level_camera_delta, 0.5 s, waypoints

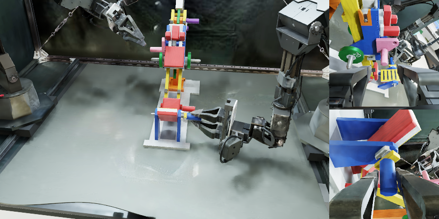R 82 505 709, -93 -1 36, 1 -100 0, 18. L -69 366 922, 80 36 -48, -10 -71 -70, 39. Camera 587, 0 56 83, 100 0 0

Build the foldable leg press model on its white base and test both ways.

R498500500500500500493 L500500500500500500501
